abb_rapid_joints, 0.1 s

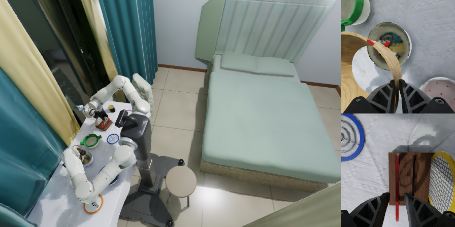R joints 31 -49 -60 -88 55 32 46, 438 -287 119, 0 0 -100, 96 -27 0, 23. L joints 7 -29 -1 -107 5 7 -67, 448 182 166, 24 -19 -95, -74 59 -31, 3. Camera -374 658 1519, 10 -62 -78, -99 -16 0
T_ROB_R: MoveAbsJ [31.0,-48.8,-60.4,-88.4,55.3,32.1,45.9], vmax, fine, tool0;
T_ROB_R: g_MoveTo 22.7;
T_ROB_L: MoveAbsJ [6.5,-28.6,-0.9,-106.9,5.1,7.2,-67.4], vmax, fine, tool0;
T_ROB_L: g_MoveTo 3.2;

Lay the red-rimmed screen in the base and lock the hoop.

T_ROB_R: MoveAbsJ [30.3,-48.9,-60.1,-88.0,55.5,31.9,45.5], vmax, fine, tool0;
T_ROB_R: g_MoveTo 22.1;
T_ROB_L: g_MoveTo 0.0;
